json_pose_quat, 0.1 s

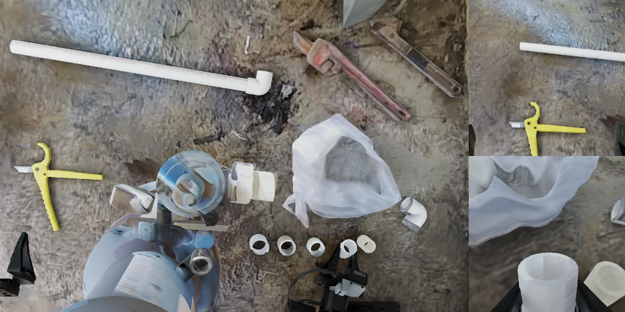R 179 -173 66, 86 -31 -41, -30 -95 8, 35. L 273 511 306, 84 0 -55, 1 -100 2, 98. Camera 497 129 1060, -10 -4 -99, 2 -100 4
{"right": {"position": [0.179, -0.173, 0.066], "rotation": [0.117, 0.833, -0.107, 0.530], "gripper": 0.035}, "left": {"position": [0.273, 0.511, 0.306], "rotation": [0.008, 0.879, 0.011, 0.476], "gripper": 0.098}}

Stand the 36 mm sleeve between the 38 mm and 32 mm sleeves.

{"right": {"position": [0.181, -0.179, 0.054], "rotation": [0.100, 0.798, -0.147, 0.576], "gripper": 0.029}, "left": {"rotation": [0.008, 0.879, 0.011, 0.477]}}
